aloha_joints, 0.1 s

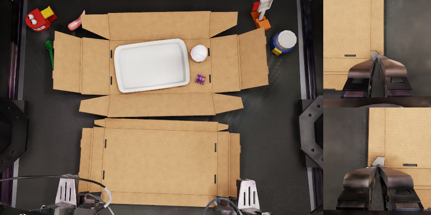R joints 41 8 43 -44 26 81, -186 -150 27, 1 46 -89, 100 -2 0, 0. L joints -43 2 51 44 22 -81, -174 179 29, -1 -46 -89, -100 3 0, 0. Camera -10 5 717, 12 0 -99, 0 -100 0
[-0.745, 0.039, 0.885, 0.764, 0.379, -1.408, 0.00, 0.719, 0.137, 0.742, -0.775, 0.460, 1.407, 0.00]

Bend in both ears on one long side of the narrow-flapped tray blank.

[-0.790, -0.060, 0.920, 0.700, 0.449, -1.388, 0.00, 0.762, 0.044, 0.781, -0.741, 0.521, 1.413, 0.00]
